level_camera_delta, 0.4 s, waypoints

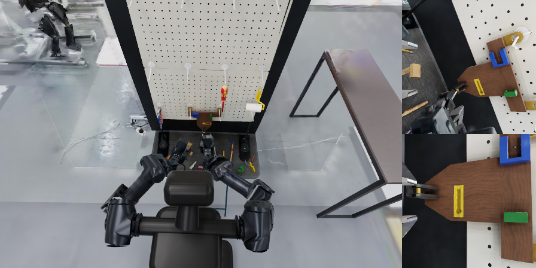R 40 1154 748, 0 28 96, 100 1 0, 39. L -90 1068 624, 23 49 84, 90 22 -37, 52. Camera 1369, 0 83 55, 100 -1 0

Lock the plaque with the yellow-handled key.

R630554414486465494495 L500500500500500500499
